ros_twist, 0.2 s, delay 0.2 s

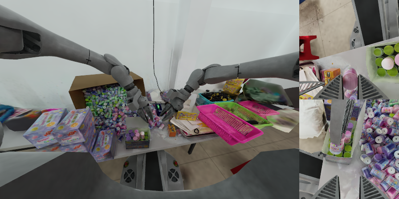R 208 -76 197, -6 55 -83, 98 20 7, 37. L 165 16 210, -9 -45 -89, 7 89 -46, 27. Base. Camera -241 24 603, 86 -1 -50, -1 -100 0

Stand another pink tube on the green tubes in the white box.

right_twist: {linear: {x: 0.135, y: -0.011, z: -0.091}, angular: {x: -0.63, y: -0.28, z: 0.67}}
right_gripper: {position: 0.038}
left_twist: {linear: {x: 0.010, y: 0.055, z: -0.040}, angular: {x: 0.63, y: -0.25, z: -0.64}}
left_gripper: {position: 0.024}
cmd_vel: {linear: {x: 0.000, y: 0.000}, angular: {z: 0.00}}
